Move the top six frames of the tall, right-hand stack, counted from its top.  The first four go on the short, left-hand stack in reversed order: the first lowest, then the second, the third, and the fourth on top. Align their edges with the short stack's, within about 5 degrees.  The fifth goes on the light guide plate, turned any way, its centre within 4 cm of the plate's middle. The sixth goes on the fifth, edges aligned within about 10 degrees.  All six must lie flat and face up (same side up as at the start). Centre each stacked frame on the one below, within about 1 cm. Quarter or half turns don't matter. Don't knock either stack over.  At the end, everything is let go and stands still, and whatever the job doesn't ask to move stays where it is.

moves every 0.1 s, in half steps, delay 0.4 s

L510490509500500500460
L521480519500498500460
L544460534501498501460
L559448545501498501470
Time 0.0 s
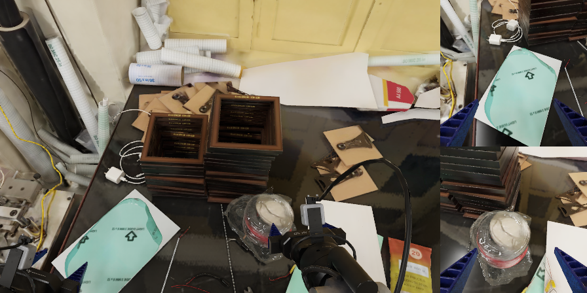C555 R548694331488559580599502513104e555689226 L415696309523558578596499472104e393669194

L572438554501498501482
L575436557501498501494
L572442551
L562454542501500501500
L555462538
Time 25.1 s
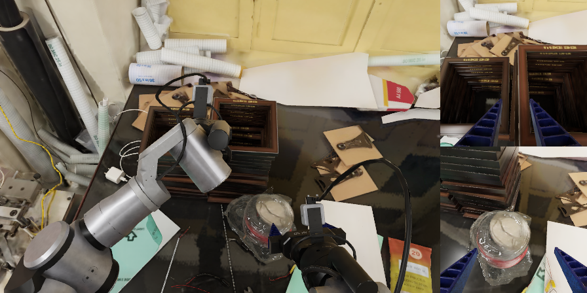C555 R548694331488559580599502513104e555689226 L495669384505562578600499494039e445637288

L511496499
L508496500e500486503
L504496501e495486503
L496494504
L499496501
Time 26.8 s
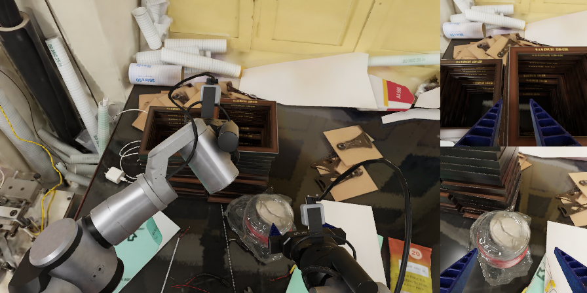C555 R548694331488559580599502513104e555689226 L499670385506561579600499493039e448634288

L500516500
L499510499500502500468
L499506499500502500468e493494502
L500504500499500501481e496492502
L500502500500500503491
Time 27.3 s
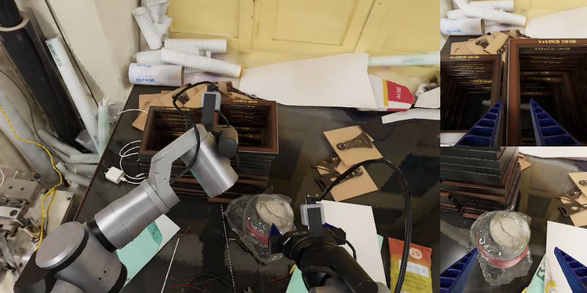C555 R548694331488559580599502513104e555689226 L499676387505561579600500493039e449637287

L501502499500500500491
L499504499500500500491
L497494500
L500484500
L500468500
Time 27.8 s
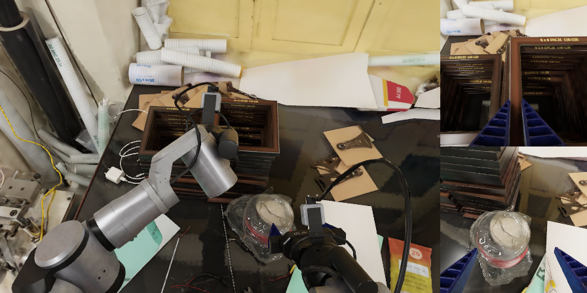C555 R548694331488559580599502513104e555689226 L499677387506561579600500493017e448636288

L501458501
L503468503
L504486501
L503494500
L503496500
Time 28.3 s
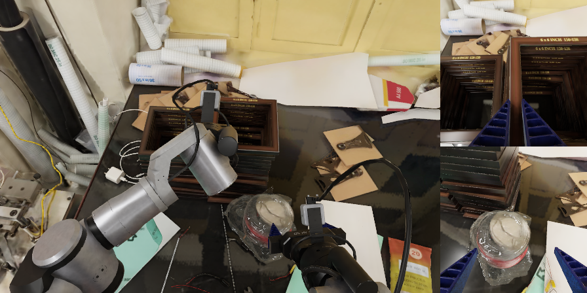C555 R548694331488559580599502513104e555689226 L498674386505562578600500493017e448635288

L503496500
L503496500
L501496501
hold
hold
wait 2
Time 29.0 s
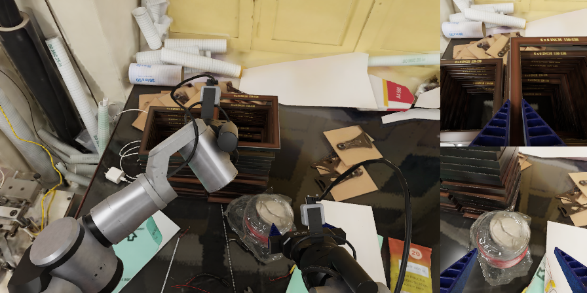C555 R548694331488559580599502513104e555689226 L499672386505561579600500493017e448633288

L479500503
L461498505
L441502506
L435504504
L432504504
L434504505499498499490
L434502505
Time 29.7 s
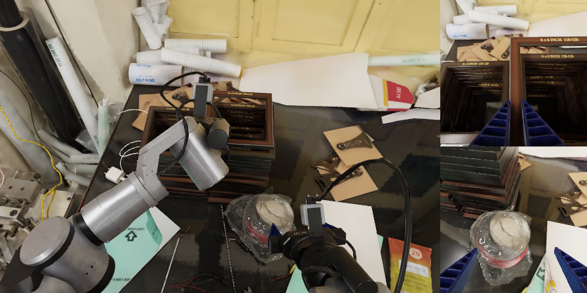C555 R548694331488559580599502513104e555689226 L493670388505561579600500493017e443634289

L430502507
L455502502
L453502504
L445500504
L423500509
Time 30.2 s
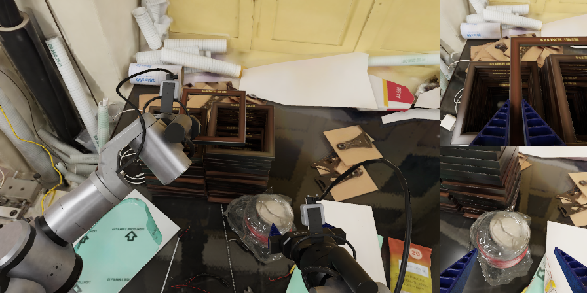C555 R548694331488559580599502513104e555689226 L475670389505561579600500494017e429636288

L453502504
L456514504e480518490
L448524504e474522487
L438530503
L466538502
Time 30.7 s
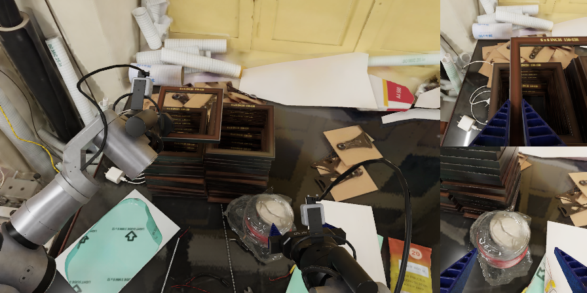C555 R548694331488559580599502513104e555689226 L460670391504561579600500494017e418636286

L493546499
L499548499
L499536499
L499530499
L501528499
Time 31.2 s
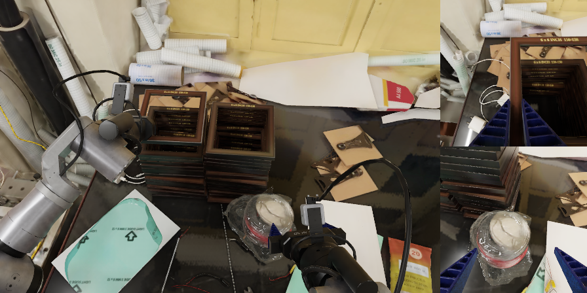C555 R548694331488559580599502513104e555689226 L450676392505561579600500494017e413640283

L500528497
L500522497
L500518497
L501516499
L501516499
